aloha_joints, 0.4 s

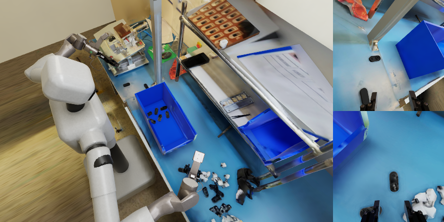R joints -53 71 47 -106 40 36 47, 376 -407 90, 46 38 -80, 62 -79 -3, 42. L joints 65 46 -71 -111 -65 55 -62, 275 408 189, 59 -65 -49, -32 -74 59, 54. Camera 127 -551 1115, 25 44 -86, 87 -48 0
[1.132, 0.810, -1.238, -1.943, -1.128, 0.959, -1.076, 0.77, -0.921, 1.243, 0.815, -1.857, 0.696, 0.630, 0.826, 0.59]

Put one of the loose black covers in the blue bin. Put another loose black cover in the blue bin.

[0.976, 0.797, -1.015, -2.065, -1.427, 1.090, -0.454, 0.59, -0.880, 1.408, 0.654, -1.801, 0.792, 0.597, 0.693, 0.58]
